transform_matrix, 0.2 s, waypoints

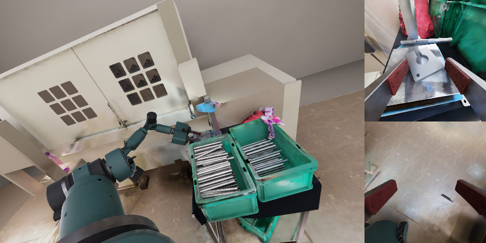R 562 -413 -190, 50 -3 -87, -1 -100 2, 86. L 597 686 71, 65 -58 -50, -67 -74 0, 51. Base. Head 58 43. Camera 285 39 644, 32 79 -52, 78 -53 -33
right matrix: 0.868 -0.015 0.497 0.562 -0.003 -1.000 -0.026 -0.413 0.497 0.021 -0.867 -0.190; gripper: 0.086
left matrix: 0.371 -0.668 0.645 0.597 -0.336 -0.745 -0.577 0.686 0.866 -0.003 -0.501 0.071; gripper: 0.051
base: 0.000 0.000 0.000
head: 1.014 0.759

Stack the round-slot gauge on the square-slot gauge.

right matrix: 0.868 -0.016 0.497 0.562 -0.004 -1.000 -0.026 -0.413 0.497 0.021 -0.868 -0.190
left matrix: 0.371 -0.671 0.642 0.596 -0.337 -0.741 -0.581 0.688 0.865 -0.001 -0.501 0.071; gripper: 0.011
